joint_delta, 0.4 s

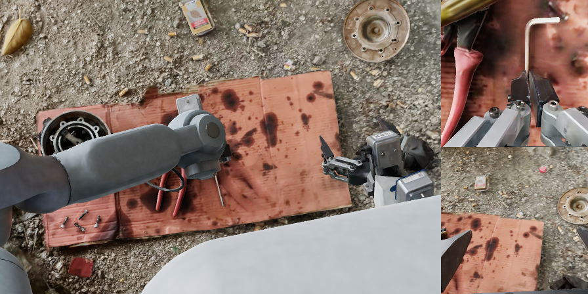R joints -113 72 29 123 12 -15 3, 314 -218 266, 82 11 -56, 14 -99 1, 101. L joints 16 -73 76 -70 -131 9 -46, 349 11 13, 7 -9 -99, 7 -99 10, 4. Camera 97 40 1205, 23 -4 -97, -18 -98 0

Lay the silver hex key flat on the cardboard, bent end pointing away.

L500500499500500500498511
